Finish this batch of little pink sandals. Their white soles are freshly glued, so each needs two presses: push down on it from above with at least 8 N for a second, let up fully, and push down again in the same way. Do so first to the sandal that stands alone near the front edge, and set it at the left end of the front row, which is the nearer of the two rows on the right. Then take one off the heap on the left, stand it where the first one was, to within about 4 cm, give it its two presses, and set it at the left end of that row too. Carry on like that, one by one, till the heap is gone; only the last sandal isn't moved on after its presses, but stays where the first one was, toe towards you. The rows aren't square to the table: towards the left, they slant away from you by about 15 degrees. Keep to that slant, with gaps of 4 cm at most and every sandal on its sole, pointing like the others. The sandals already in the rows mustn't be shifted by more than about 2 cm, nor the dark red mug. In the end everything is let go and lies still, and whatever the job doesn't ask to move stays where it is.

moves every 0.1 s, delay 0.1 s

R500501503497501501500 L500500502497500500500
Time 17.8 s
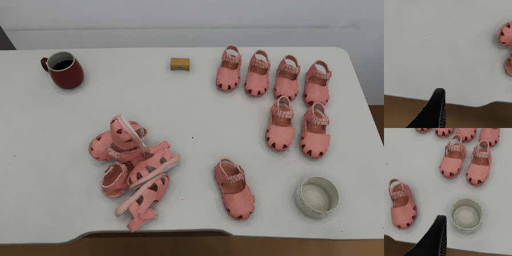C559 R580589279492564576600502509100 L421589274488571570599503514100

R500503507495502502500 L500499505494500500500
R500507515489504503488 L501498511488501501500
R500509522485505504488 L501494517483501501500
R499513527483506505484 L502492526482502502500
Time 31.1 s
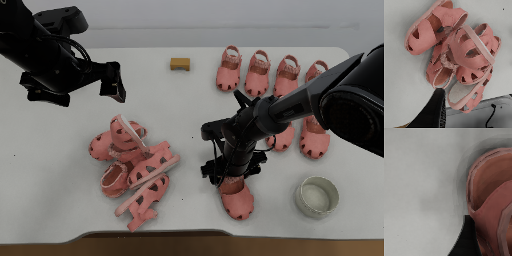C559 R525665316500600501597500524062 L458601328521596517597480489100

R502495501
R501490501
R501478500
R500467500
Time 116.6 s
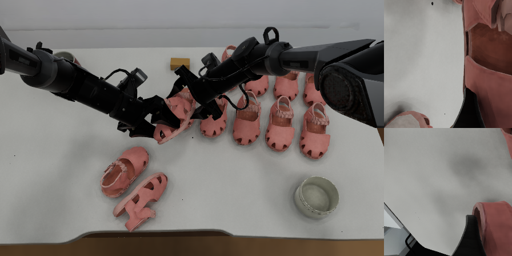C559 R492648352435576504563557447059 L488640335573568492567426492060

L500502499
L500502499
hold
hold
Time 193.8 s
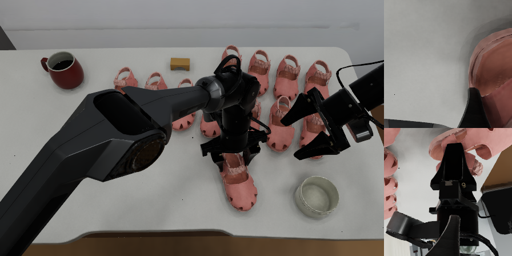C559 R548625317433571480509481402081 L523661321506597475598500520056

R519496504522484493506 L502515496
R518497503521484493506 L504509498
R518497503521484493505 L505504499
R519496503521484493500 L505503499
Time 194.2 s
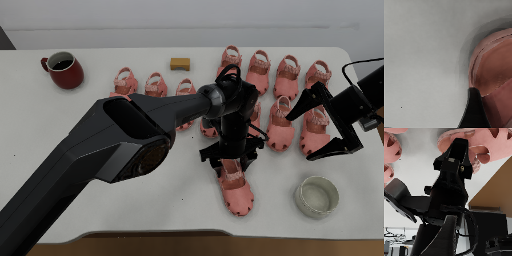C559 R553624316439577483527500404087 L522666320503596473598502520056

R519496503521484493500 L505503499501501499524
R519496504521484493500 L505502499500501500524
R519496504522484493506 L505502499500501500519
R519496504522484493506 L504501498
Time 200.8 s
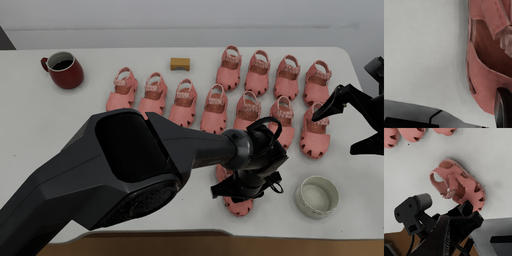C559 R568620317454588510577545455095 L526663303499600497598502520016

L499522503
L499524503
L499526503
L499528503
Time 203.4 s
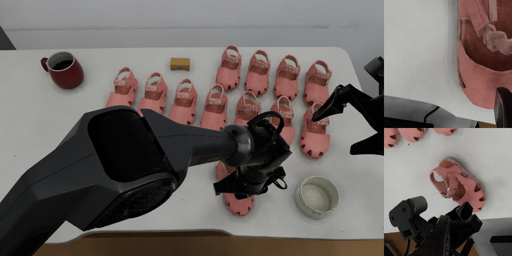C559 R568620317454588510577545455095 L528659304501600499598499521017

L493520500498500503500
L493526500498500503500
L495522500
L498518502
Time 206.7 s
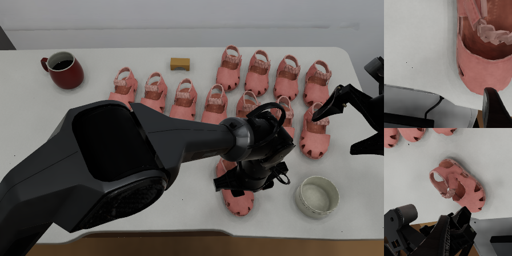C559 R568620317454588510577545455095 L527652304501600499598499521039

L478467492498499503530
L477469491498500503521
L477471490498500503528
L478472491498500502519
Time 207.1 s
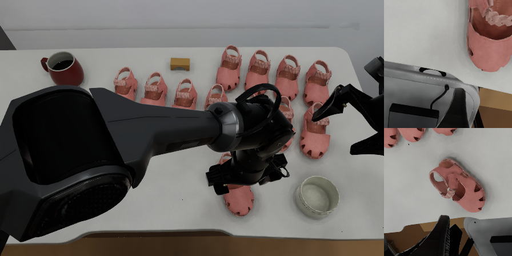C559 R568620317454588510577545455095 L523639302501600499598499521079

L482479493498500502516
L486485494499500502508
L490493496
L492498497498500502500
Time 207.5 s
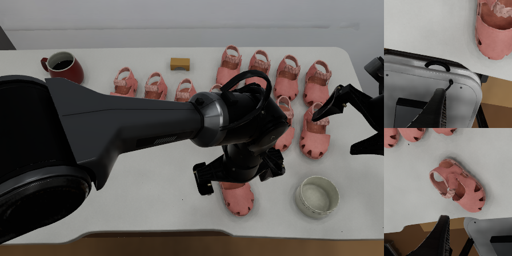C559 R568620317454588510577545455095 L519632300502600499598499521099

L494500498498500503500
L494501498498500503500
L495501499
L496501499
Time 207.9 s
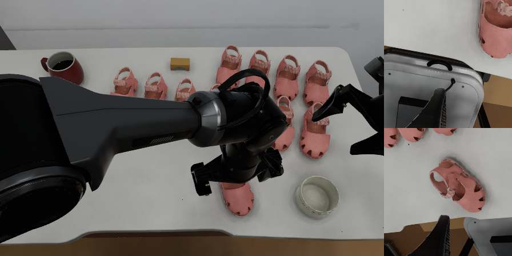C559 R568620317454588510577545455095 L518631300500600499598500521099

L497501500
hold
hold
hold
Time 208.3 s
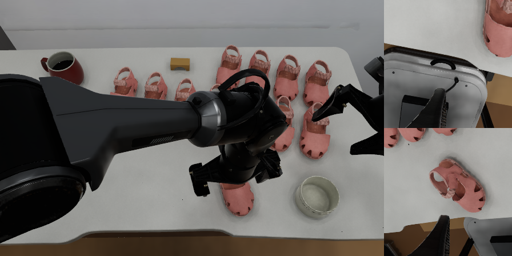C559 R568620317454588510577545455095 L517631299499600498598502521099

hold
hold
hold
hold
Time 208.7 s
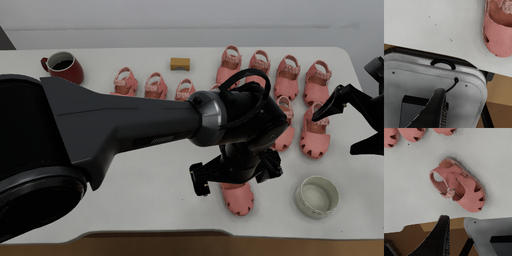C559 R568620317454588510577545455095 L517631299499600498598502521099

hold
hold
hold
hold
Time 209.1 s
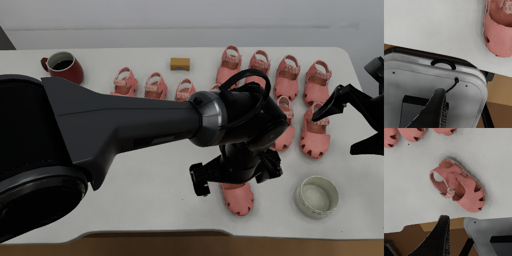C559 R568620317454588510577545455095 L517632299499600498598502521099

hold
hold
hold
hold
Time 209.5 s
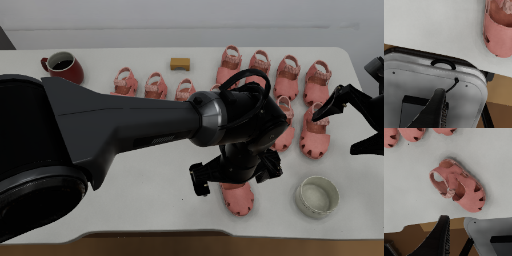C559 R568620317454588510577545455095 L517632299499600498598502521099

hold
hold
hold
hold
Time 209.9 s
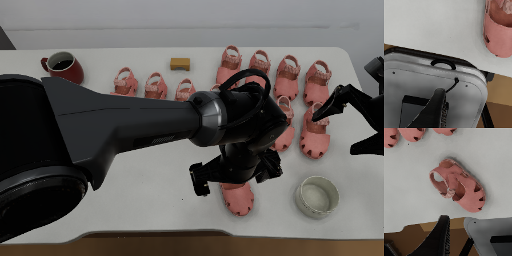C559 R568620317454588510577545455095 L517632299499600498598502521099

done
